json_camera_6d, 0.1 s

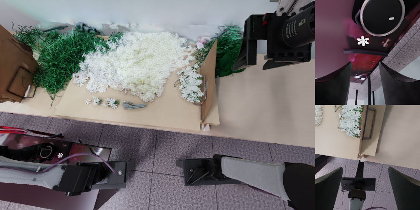R 262 -112 324, -4 -8 100, 100 -5 4, 87. L -650 293 690, -3 41 91, -20 -90 39, 52. Camera 564, 2 -41 -91
{"right": {"position": [0.262, -0.112, 0.324], "rotation": [-0.044, -0.996, -0.079, 0.998, -0.047, 0.039], "gripper": 0.087}, "left": {"position": [-0.650, 0.293, 0.690], "rotation": [-0.979, 0.169, -0.112, -0.200, -0.898, 0.392], "gripper": 0.052}}

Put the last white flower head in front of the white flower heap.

{"right": {"position": [0.262, -0.112, 0.324], "rotation": [-0.043, -0.996, -0.080, 0.998, -0.047, 0.039], "gripper": 0.087}, "left": {"position": [-0.642, 0.307, 0.702], "rotation": [-0.980, 0.183, -0.080, -0.200, -0.895, 0.398], "gripper": 0.052}}
